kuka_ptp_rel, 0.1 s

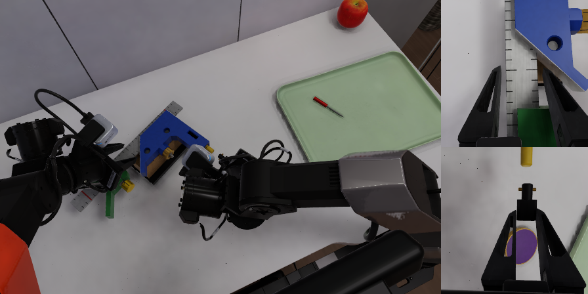R joints 61 125 -103 55 -41 22, 299 -22 83, 65 -17 -75, 38 -78 50, 17. L joints -10 111 -74 18 -35 43, 406 164 86, 34 -64 -69, -89 -46 -1, 38. Camera 91 90 687, 38 -17 -91, -40 -92 0

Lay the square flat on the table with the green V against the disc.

R: GRIP(1.1)
L: PTP_REL {A1 -0.09, A2 0.12, A3 0.29, A4 -0.47, A5 0.03, A6 -0.08}
L: GRIP(39.5)
